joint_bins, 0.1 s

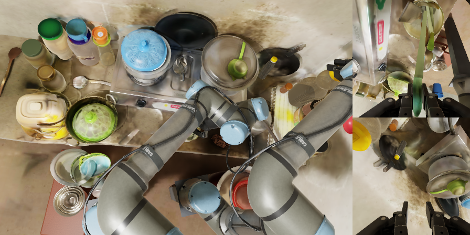R joints -149 -100 -68 -90 132 103, 343 -684 500, 63 21 -75, -37 93 -5, 33. L joints -144 -107 -84 -109 120 27, 286 -186 257, 14 62 -77, -99 3 -15, 17. Camera 76 9 1203, 25 -16 -96, -21 -97 11

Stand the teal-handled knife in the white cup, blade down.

128 128 128 128 128 128 94 128 128 128 127 129 127 0
